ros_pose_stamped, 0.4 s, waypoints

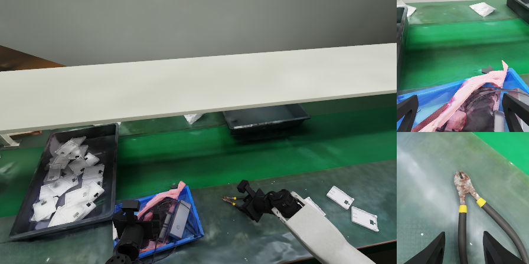R 512 -120 44, 37 45 -81, 77 -64 0, 40. L 441 242 180, 92 -1 -38, -1 -100 0, 89. Base. Camera 156 60 808, 71 0 -70, -1 -100 0
right_pose: {position: {x: 0.5120, y: -0.1197, z: 0.0441}, orientation: {x: -0.862, y: -0.404, z: -0.276, w: 0.132}}
right_gripper: {position: 0.0396}
left_pose: {position: {x: 0.4411, y: 0.2424, z: 0.1803}, orientation: {x: 0.832, y: -0.004, z: 0.555, w: 0.004}}
left_gripper: {position: 0.0891}
base: {forward: 0.0000, left: 0.0000, turn_left: 0.000}

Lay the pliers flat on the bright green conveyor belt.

right_pose: {position: {x: 0.5181, y: -0.1153, z: 0.0322}, orientation: {x: -0.865, y: -0.398, z: -0.277, w: 0.131}}
right_gripper: {position: 0.0399}
